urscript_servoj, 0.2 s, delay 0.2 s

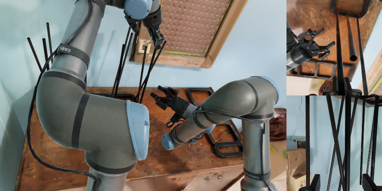R joints -75 -130 -125 76 119 181, 585 -153 234, 71 71 0, -71 71 0, 66. L joints -105 -116 -44 -99 66 243, 613 -105 474, 7 -42 -91, 99 17 0, 12. Camera -110 198 920, 67 -28 -69, -20 -96 20
servoj([-1.3049, -2.2643, -2.1815, 1.3331, 2.0723, 3.1518]) # right
rq_move(62) # right
servoj([-1.8319, -2.0253, -0.7665, -1.7291, 1.1454, 4.2416]) # left
rq_move(221) # left

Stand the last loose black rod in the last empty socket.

servoj([-1.3009, -2.2427, -2.2210, 1.3499, 2.0447, 3.1509]) # right
rq_move(63) # right
servoj([-1.8351, -2.0283, -0.7685, -1.7223, 1.1459, 4.2386]) # left
rq_move(255) # left
